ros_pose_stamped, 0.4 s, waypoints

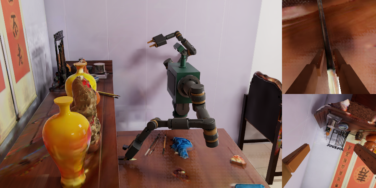R 188 -501 531, 94 1 -35, -13 95 -30, 72. L 478 576 29, 52 -18 -84, -34 -94 -1, 14. Camera 523 1836 893, -10 -93 -34, -99 11 0
right_pose: {position: {x: 0.1885, y: -0.5010, z: 0.5311}, orientation: {x: -0.138, y: 0.809, z: -0.087, w: 0.564}}
right_gripper: {position: 0.0720}
left_pose: {position: {x: 0.4779, y: 0.5759, z: 0.0294}, orientation: {x: 0.943, y: -0.166, z: 0.283, w: 0.047}}
left_gripper: {position: 0.0143}

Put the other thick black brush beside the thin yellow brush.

right_pose: {position: {x: 0.1885, y: -0.5011, z: 0.5313}, orientation: {x: -0.138, y: 0.809, z: -0.087, w: 0.564}}
left_pose: {position: {x: 0.3549, y: 0.5737, z: 0.1294}, orientation: {x: 0.973, y: -0.203, z: 0.112, w: 0.021}}
left_gripper: {position: 0.0000}
